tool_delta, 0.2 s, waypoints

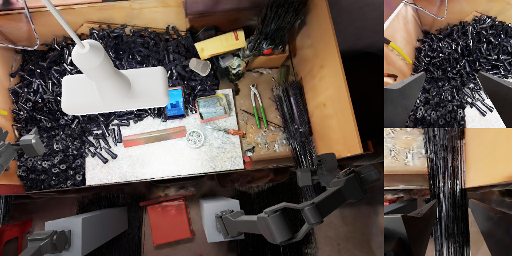R 470 925 69, 11 93 34, 99 -15 9, 51. L -519 719 165, -5 63 77, 100 -2 8, 86. Camera 1006, 0 97 24, 100 0 0

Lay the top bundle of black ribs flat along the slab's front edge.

R496504523501499499502 L500500500
